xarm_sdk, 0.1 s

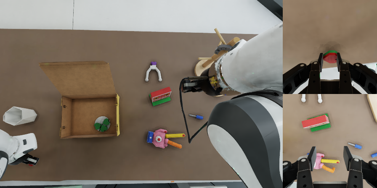R 555 -186 271, 2 8 -100, 7 -99 -8, 50. L 253 496 31, -45 14 -88, -29 -96 -1, 32. Camera 462 0 751, 15 -2 -99, 1 -100 2
right.set_servo_cartesian([554.8, -185.6, 271.1, -175.7, -1.5, 3.9])
right.set_gripper_position(487)
left.set_servo_cartesian([253.2, 496.2, 31.1, -179.6, 27.9, -16.8])
left.set_gripper_position(310)

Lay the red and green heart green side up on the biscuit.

right.set_servo_cartesian([533.5, -171.7, 269.7, -167.1, -6.0, 6.1])
left.set_servo_cartesian([256.8, 474.2, 67.3, -184.3, 28.0, -16.3])
left.set_gripper_position(0)
